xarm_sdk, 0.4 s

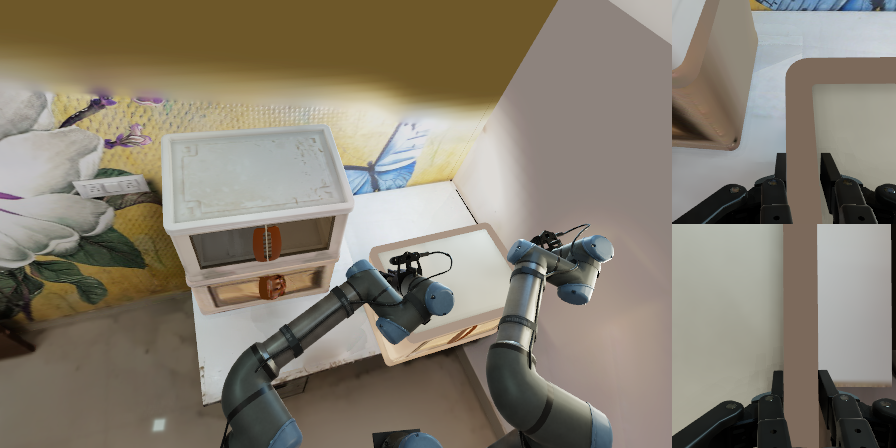R 494 -829 311, 25 7 -96, 23 -97 -1, 26. L 501 -345 318, 63 15 -76, 23 -97 0, 25. Camera -12 3 1342, 56 -16 -81, -9 -99 13
right.set_servo_cartesian([494.2, -829.1, 311.1, -179.4, -15.2, 13.0])
right.set_gripper_position(248)
left.set_servo_cartesian([500.7, -345.1, 317.5, 179.9, -40.3, 13.2])
left.set_gripper_position(242)

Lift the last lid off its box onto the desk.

right.set_servo_cartesian([458.7, -781.3, 352.1, -180.7, -15.4, 13.2])
right.set_gripper_position(0)
left.set_servo_cartesian([467.1, -298.5, 349.4, 178.7, -40.4, 13.9])
left.set_gripper_position(3)
